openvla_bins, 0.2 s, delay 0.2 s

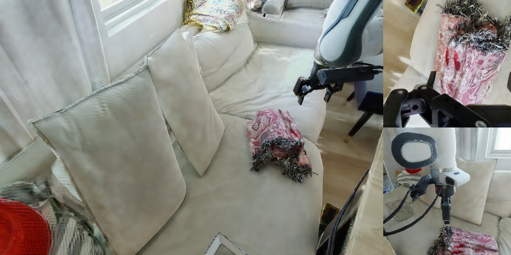R 424 -87 813, 8 72 69, -100 10 1, 87. Camera 845, -5 -72 -69

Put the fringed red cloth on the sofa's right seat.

130 133 144 128 133 134 255
